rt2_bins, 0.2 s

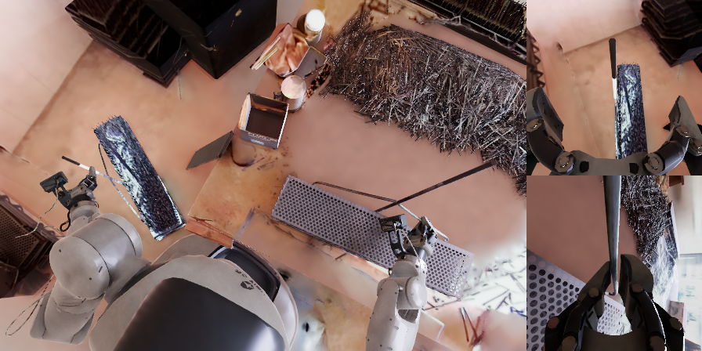R 565 -272 165, 90 13 -42, 44 -40 81, 8. L -9 662 33, 29 86 -41, 95 -30 6, 126. Camera 175 5 1265, 17 15 -97, 65 -76 0

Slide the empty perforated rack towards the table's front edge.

0 116 137 128 128 128 128 255 128 128 128 128 128 128 0
